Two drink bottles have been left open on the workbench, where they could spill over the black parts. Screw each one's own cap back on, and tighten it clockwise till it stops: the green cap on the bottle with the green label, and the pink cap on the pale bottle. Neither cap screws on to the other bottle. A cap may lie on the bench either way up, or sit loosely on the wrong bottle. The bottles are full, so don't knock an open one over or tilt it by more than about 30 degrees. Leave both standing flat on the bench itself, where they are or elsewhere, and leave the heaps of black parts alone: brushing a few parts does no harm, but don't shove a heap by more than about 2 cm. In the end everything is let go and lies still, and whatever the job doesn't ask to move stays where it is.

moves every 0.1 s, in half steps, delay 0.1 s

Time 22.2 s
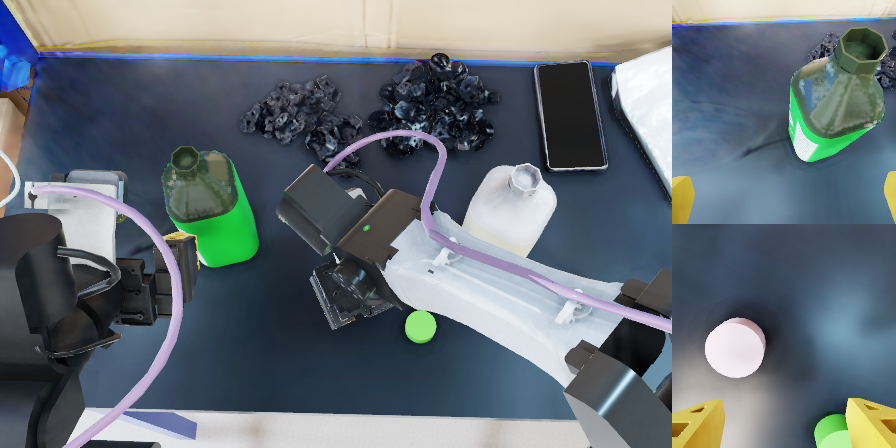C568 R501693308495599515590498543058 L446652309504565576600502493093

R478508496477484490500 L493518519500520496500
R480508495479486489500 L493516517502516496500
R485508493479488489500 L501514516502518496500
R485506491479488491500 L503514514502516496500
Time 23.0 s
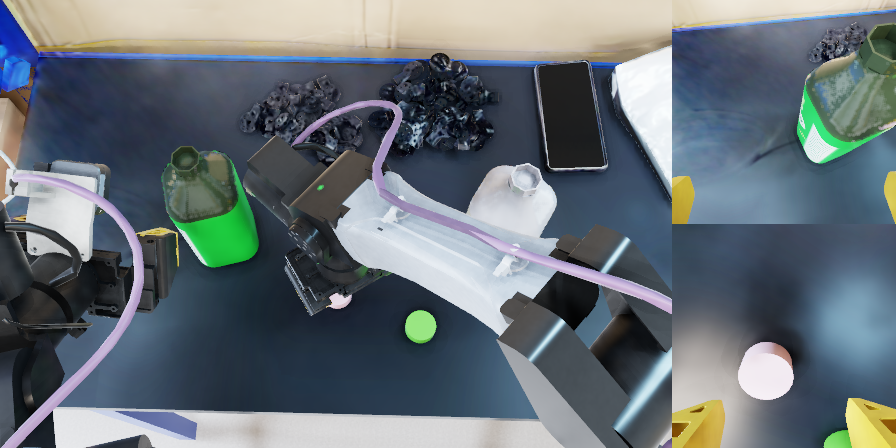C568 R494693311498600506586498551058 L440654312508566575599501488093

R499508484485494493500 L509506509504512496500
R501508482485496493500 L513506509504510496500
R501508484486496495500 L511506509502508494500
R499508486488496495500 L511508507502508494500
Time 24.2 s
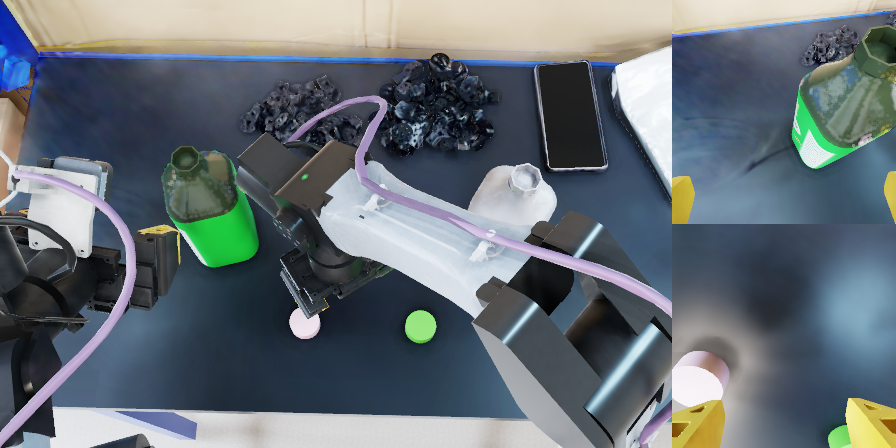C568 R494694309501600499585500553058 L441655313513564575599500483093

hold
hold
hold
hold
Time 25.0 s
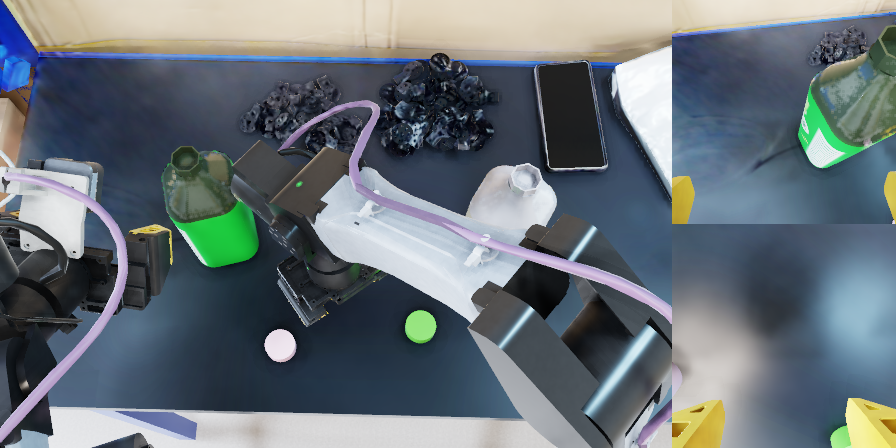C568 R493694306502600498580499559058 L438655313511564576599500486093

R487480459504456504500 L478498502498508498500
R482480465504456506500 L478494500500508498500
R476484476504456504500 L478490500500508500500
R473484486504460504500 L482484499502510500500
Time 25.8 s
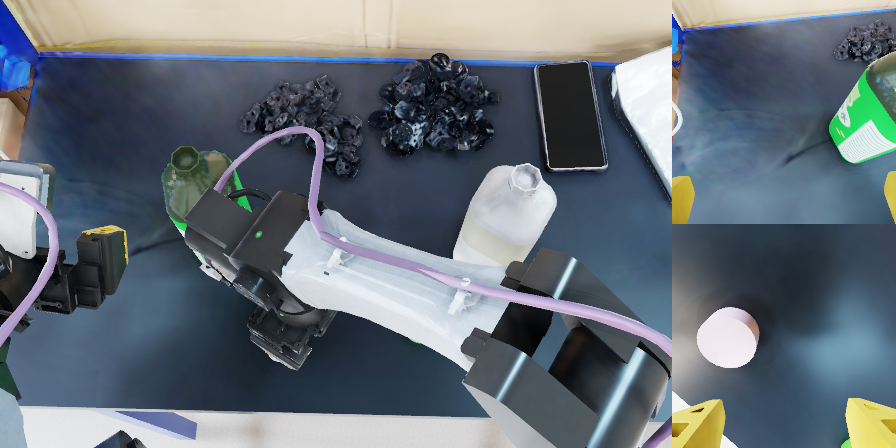C568 R485692298500600500552500586058 L428657313510565576599501486093

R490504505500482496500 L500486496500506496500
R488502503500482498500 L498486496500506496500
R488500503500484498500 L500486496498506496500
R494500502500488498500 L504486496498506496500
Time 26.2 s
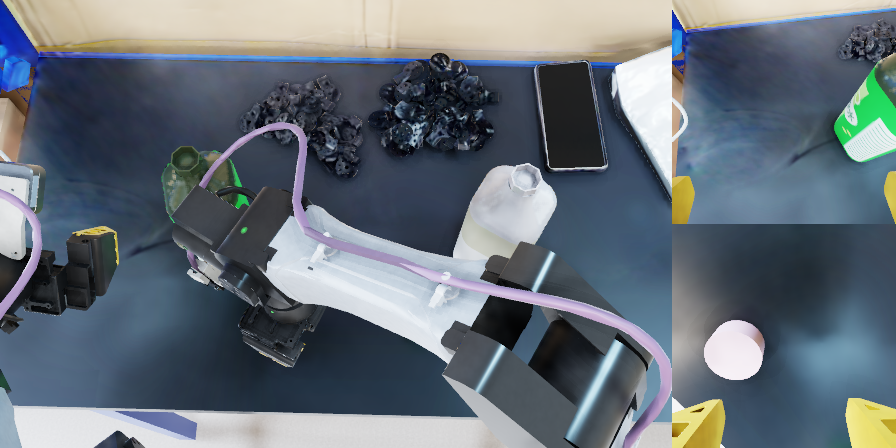C568 R482692299500600500544500590058 L425657313510564576599502485093

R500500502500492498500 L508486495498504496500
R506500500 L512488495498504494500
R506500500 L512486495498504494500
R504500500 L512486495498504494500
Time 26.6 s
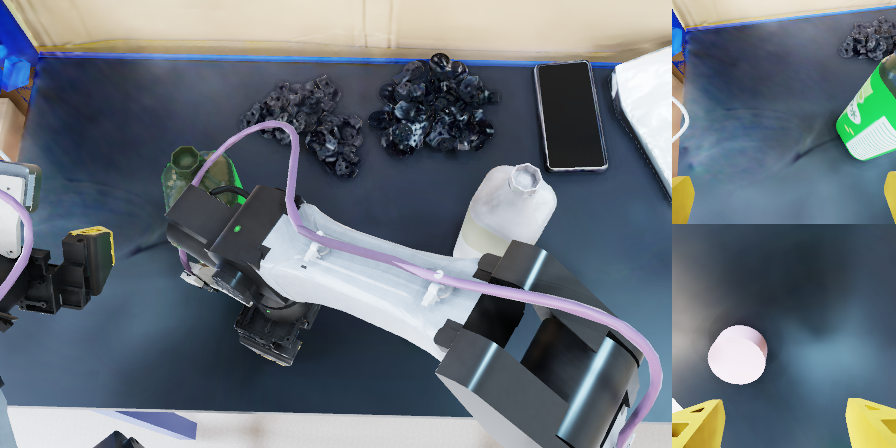C568 R481692299500600500541500591058 L425657313511565575599501484093

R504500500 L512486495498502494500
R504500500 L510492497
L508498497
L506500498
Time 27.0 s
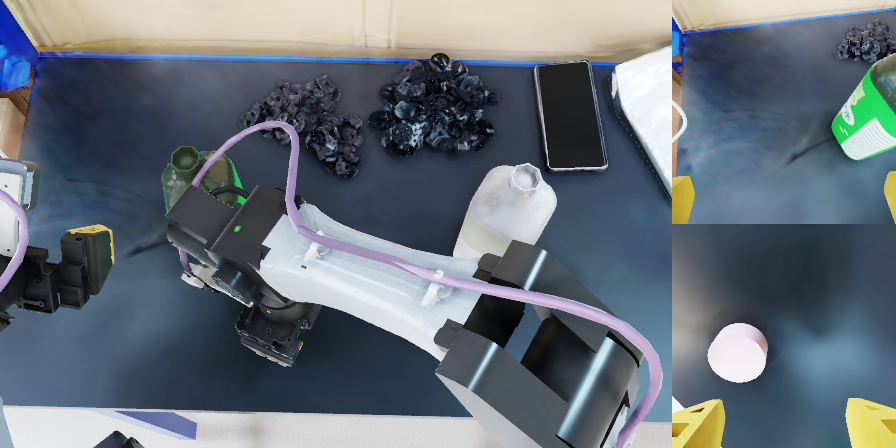C568 R482692299501600499540500592058 L426655313512565575599500484093

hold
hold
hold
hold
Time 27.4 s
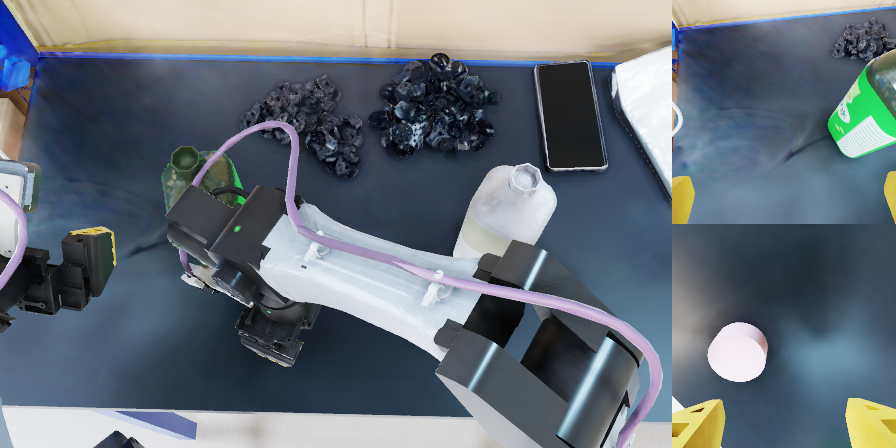C568 R482692299501600499540500592058 L426655313513566574599499483093

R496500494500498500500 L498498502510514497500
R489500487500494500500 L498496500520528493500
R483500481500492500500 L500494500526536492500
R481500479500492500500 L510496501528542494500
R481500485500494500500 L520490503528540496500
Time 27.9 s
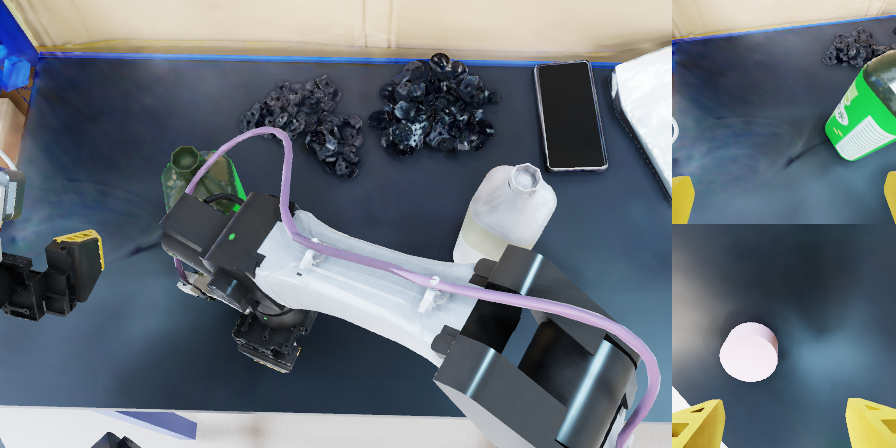C568 R480692297501600499538500593058 L424656313523560577597495476093

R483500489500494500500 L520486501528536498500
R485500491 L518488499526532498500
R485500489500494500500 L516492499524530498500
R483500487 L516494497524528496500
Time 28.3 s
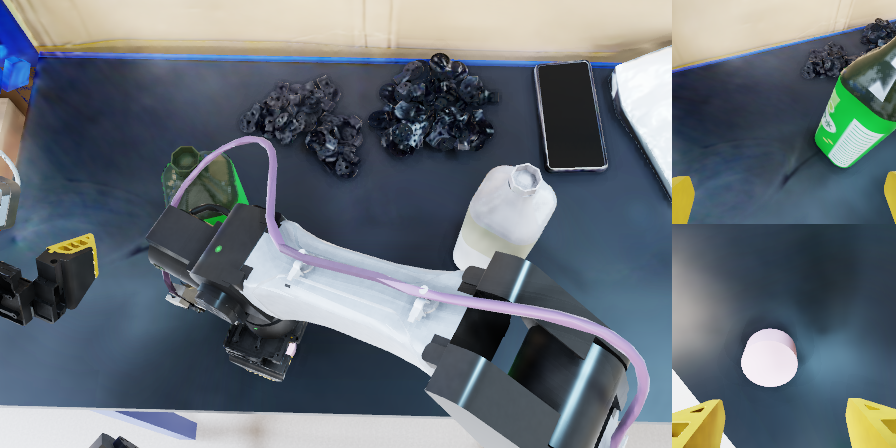C568 R478692294501600499534500594058 L425655314537549579591497459093

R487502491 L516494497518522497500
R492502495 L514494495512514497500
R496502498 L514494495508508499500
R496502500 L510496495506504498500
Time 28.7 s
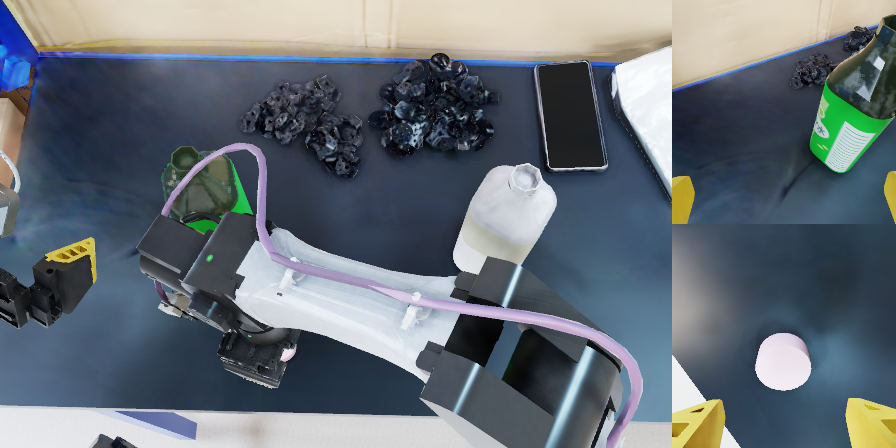C568 R477692293501600499533500595058 L426655314543544578588499452093

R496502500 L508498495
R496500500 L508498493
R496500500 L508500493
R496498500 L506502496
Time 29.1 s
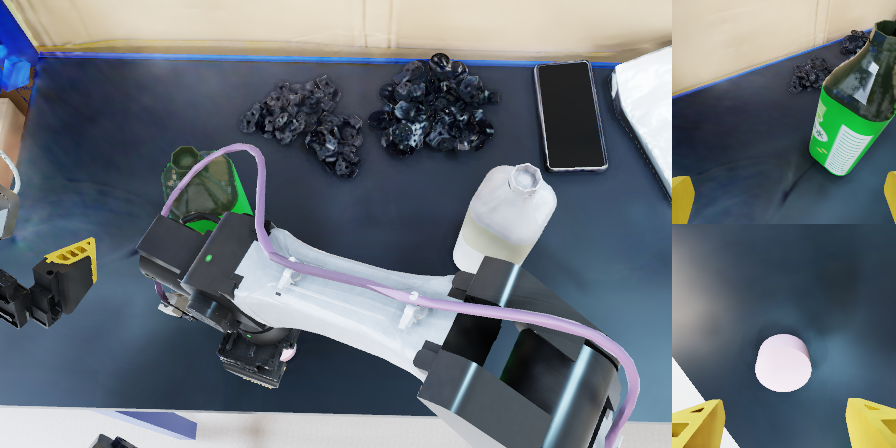C568 R477692293501600499533500595058 L426654314544543579587500451093

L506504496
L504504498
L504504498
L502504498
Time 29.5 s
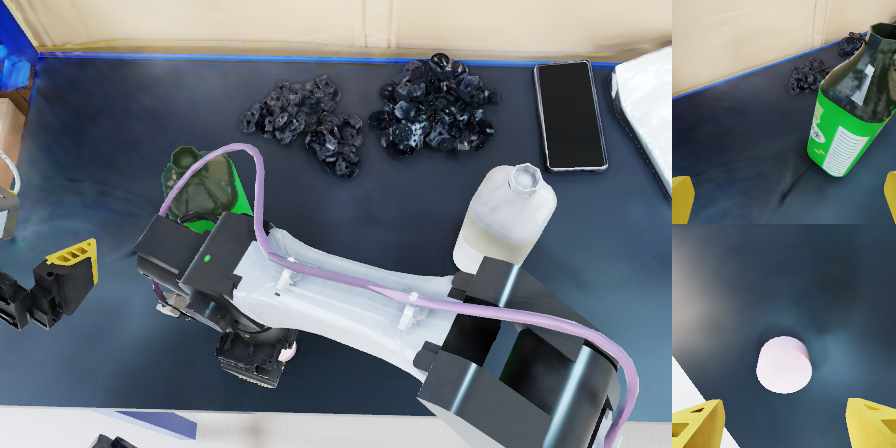C568 R476692293501600499532500595058 L426654314545542579587500450093

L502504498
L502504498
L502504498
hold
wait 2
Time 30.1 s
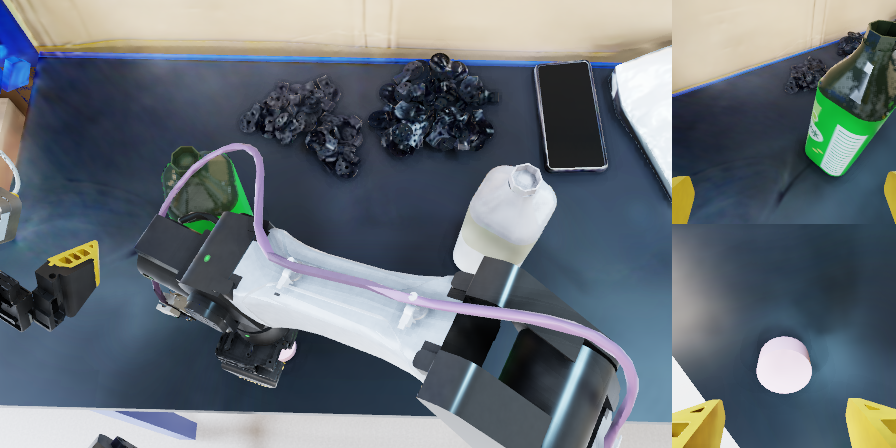C568 R476692293501600499532500595058 L427655313545542579587499451093

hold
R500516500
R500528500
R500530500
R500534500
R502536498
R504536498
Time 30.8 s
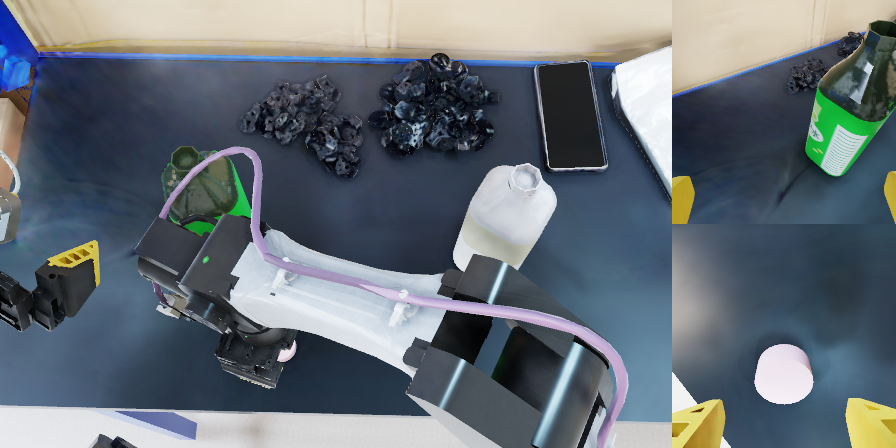C568 R476695293501600499532500595058 L427655313545542579587499451093

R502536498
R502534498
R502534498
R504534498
